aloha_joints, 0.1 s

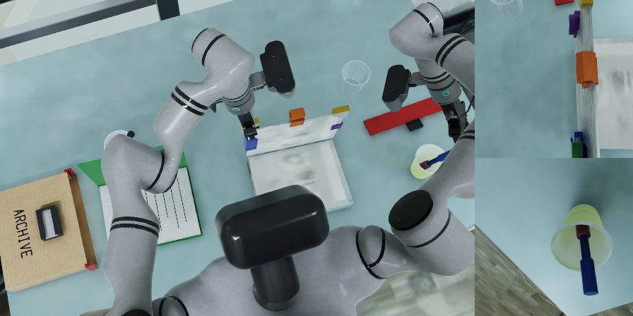R joints 45 52 -135 -71 -100 -110 134, 192 -523 184, -46 -40 -79, 80 -58 -17, 50. L joints -102 -111 85 50 128 109 -145, 341 -84 238, 5 -19 -98, -99 11 -7, 13. Camera -68 83 1194, 34 -12 -93, -32 -95 0
[-1.775, -1.935, 1.485, 0.877, 2.229, 1.911, -2.523, 0.21, 0.787, 0.911, -2.359, -1.240, -1.751, -1.922, 2.345, 0.77]

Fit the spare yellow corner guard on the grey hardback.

[-1.776, -1.948, 1.491, 0.841, 2.233, 1.887, -2.507, 0.00, 0.786, 0.911, -2.359, -1.240, -1.751, -1.922, 2.345, 0.78]
